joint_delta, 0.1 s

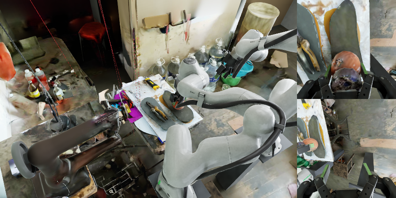R joints 27 -27 -36 -162 14 139 -14, 364 -270 180, 5 41 -91, 0 -91 -41, 90. L joints 58 -71 -94 -134 -75 107 11, 382 19 88, 1 5 -100, 0 -100 -5, 77. Camera -266 591 1173, 55 -30 -78, -47 -88 1

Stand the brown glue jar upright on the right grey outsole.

R500500500500500500500501 L497505501496503499505488
